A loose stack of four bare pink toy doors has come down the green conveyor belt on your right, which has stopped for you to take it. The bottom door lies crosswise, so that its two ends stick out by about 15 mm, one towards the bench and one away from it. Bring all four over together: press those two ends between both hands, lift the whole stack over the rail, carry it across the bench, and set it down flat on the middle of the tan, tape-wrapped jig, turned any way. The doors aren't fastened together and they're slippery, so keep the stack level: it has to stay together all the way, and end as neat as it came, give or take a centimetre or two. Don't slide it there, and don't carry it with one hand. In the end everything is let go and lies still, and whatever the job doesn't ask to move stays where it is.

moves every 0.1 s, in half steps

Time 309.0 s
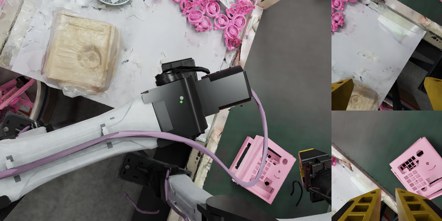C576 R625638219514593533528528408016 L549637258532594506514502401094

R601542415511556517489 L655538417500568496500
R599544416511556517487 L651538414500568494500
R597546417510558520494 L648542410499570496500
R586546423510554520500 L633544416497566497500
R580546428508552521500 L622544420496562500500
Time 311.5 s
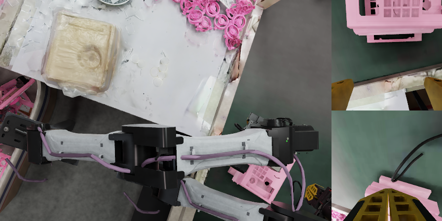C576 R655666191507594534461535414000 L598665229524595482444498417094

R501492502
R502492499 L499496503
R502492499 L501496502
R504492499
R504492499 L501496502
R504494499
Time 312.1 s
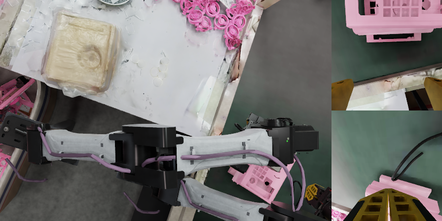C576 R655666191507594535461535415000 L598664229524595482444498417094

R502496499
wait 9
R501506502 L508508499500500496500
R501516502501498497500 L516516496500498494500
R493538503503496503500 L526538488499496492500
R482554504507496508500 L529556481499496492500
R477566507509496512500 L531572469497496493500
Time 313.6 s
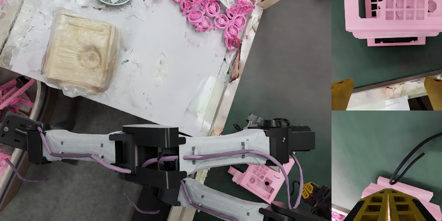C576 R654671192506593536461535415000 L601669228526595481444499417094

R472576504512496515500 L533582462495496493500
R470580505511496517500 L530582461496496495500
R469582507511496519500 L527578464496496495500
R466580511512496521500 L524562472496496495500
R463572514513496523500 L521550475495498493500
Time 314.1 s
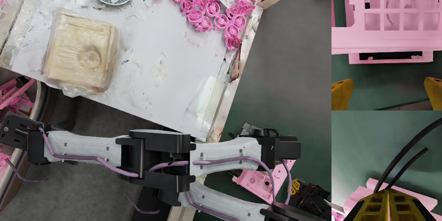C576 R649680192498591540459536416000 L604681222528594480444499417094

R464556513512496521500 L517538483494498496500
R468548512511496519500 L513534484494498496500
R470542511511498517500 L508530486
R470540511511500517500 L504526488
R471536509509500518500 L501524487
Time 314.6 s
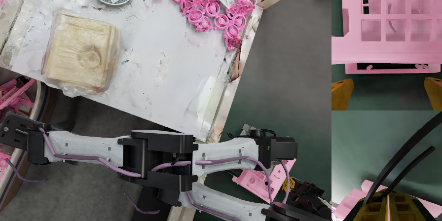C576 R648683193495590543458537418000 L607684221531593479445500417094

R473534508508500516500 L500522487
R473532508506498517500 L498522488
R475530507506498515500 L496522491
R475530507506498515500 L495522491
R479526506505498513500 L495520491
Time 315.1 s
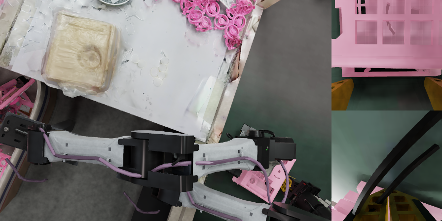C576 R646686194491589545456537418000 L606686220531593478445499417094

R484516504503498507500 L498512494
R490504502
R496498501 L502496499
hold
hold
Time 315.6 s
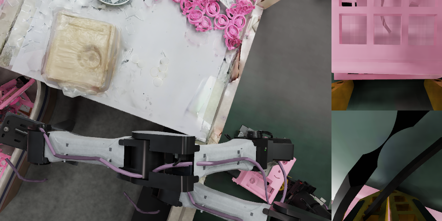C576 R645688194488588546456537418000 L606687219530593478445498416094

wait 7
R497496503502502499500 L495510504503502503500
R492494507 L489524506505502507500
R478502515504500509500 L483538506504502509500
R467508519504500516500 L478550508505502513500
R451508523506500528500 L502530495501504502500
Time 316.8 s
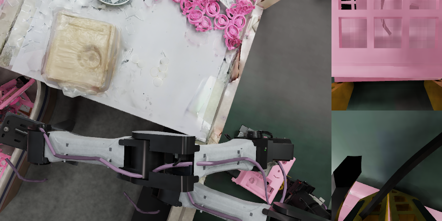C576 R644688195489588547455538419000 L606687219530593478445498417094

R433508527510498537500 L525510482498506490500
R422490536512498544500 L553458465494510472500
R410474544516498549500 L582408450488512456500
R403452549518500553500 L590370449487514447500
R397432556520500554500 L598336448484516440500
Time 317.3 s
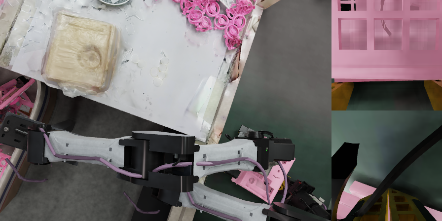C576 R643687195488587547455537419000 L606686219529593478445497417094

R393418568520502552500 L589330458483518438500
R388408578518502549500 L577330467483518438500
R373402601518502549500 L562324490484520435500
R359404621519502551500 L550312509486520435500
R339422641522502554500 L533316532488520434500
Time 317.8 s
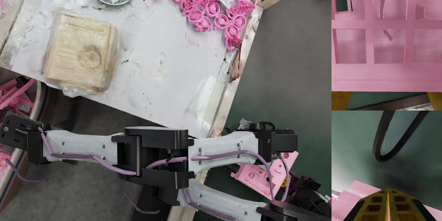C576 R638677202489588546455537419000 L601679226528594478445497417094

R329440654522502554500 L528328545490522433500
R313460657520502554500 L512350555491520435500
R309472657520502554500 L507364559493520434500
R300476650518502553500 L500376558492518433500
R301474641516502549500 L500382558493518430500
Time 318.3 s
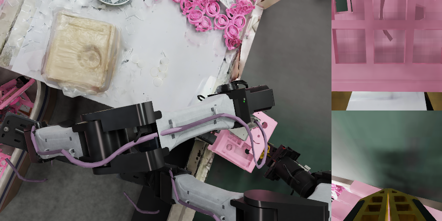C576 R616675225482586547456536418000 L578675248523595480448495415094

R302474632515500546500 L498388556493518430500
R301474626514500544500 L496392557495516429500
R304476614512498544500 L489400551496516431500
R304480605512496544500 L484408549497514435500
R310480597510496543500 L482412543497514435500
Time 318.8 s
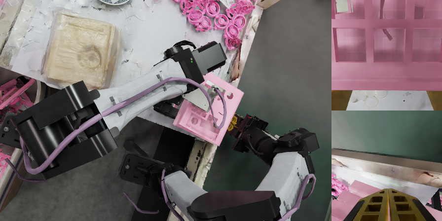C576 R591674246479586546462536415000 L551674266524595482455494411094

R314482591509494541500 L477418543498512437500
R316480586508492540500 L474422540498512439500
R319480582510490537500 L469428537499510441500
R322480579507486536500 L464434530499510445500
R325480574506484534500 L458438524497508446500
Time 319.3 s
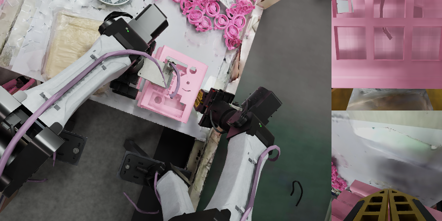C576 R566673262474585546472539412000 L525673278528595486464497407094

R328474582508480533500 L456442519496508448500
R330466589511478530500 L452446516496506450500
R326462593513476529500 L450448514497504452500
R321458593516472530500 L447452511496502455500
R315456595516468532500 L449452517497498456500
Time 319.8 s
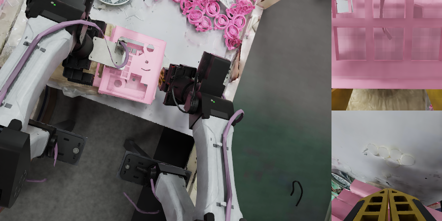C576 R541673276467585541484538409000 L497672286529595489477496403094

R312452598518464536500 L453452522499494458500
R315458593520464537500 L461462521500492460500
R315462588520462537500 L469474520502492461500
R331470574520464535500 L490488512500494460500
R342474563519464533500 L505498507499496458500
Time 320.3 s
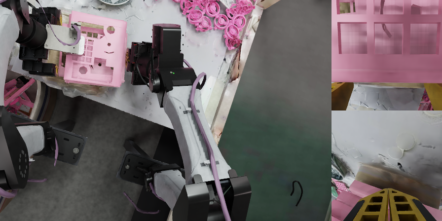C576 R520677287460585536495537407000 L476674291531595494491497401094

R367478550519470527500 L530504501499498451500
R382480540517472523500 L545510496499500447500
R409480532514478516500 L550512492498500449500
R430482530514484510500 L549510494500500453500
R459482533511492502500 L533506498501500468500
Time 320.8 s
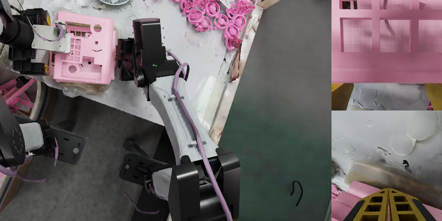C576 R515681289463586534500536407000 L470681292535593494494496400094

R481492530509500495500 L513512501501500485500
R506496515502500489500 L499506503502500495500
R528500500499502479500 L485500501503502503500
R525498504498502484500 L487500499
R519492512503502486500 L489500500
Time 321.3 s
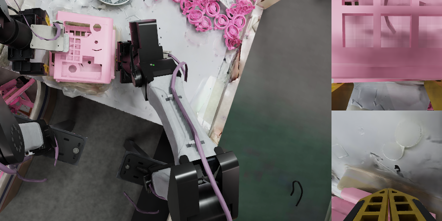C576 R516683287468590530503532405000 L470681292537593494495496400094

R510488520507502491500 L490502502503504503500
R505484526511502494500 L490502502504504505500
R505482530511502494500 L490502502504504505500
R505482530511502496500 L490502502503504503500
R503484526511500496500 L490502502503504503500
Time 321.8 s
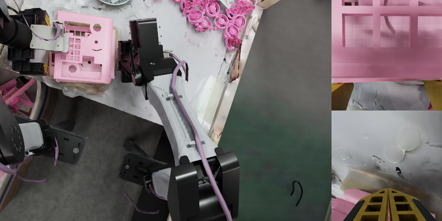C576 R517682288471591531503533406000 L470681292538593495495496400094

R503490518507500497500 L490502502503504503500
R500494513 L490502502504502505500
R499494509 L492502501
R498496507 L494502500
L493502498
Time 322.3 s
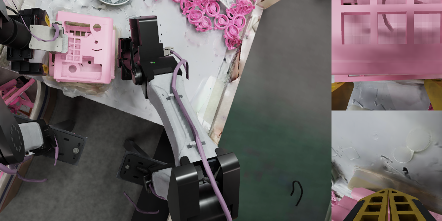C576 R518681290472590533503535407000 L470681292538592495494497400094

L493502498
L495502498
L496502500
L497502499
hold
